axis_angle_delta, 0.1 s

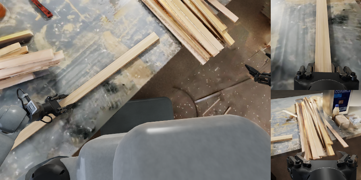R 292 -451 249, 75 30 -59, 37 -93 -1, 89. L 252 304 11, 30 -49 -82, -85 -52 0, 47. Camera 119 12 973, 15 -2 -99, -11 -99 0

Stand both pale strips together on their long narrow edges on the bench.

left position: 0.0 0.0 0.0; gripper: 0.2
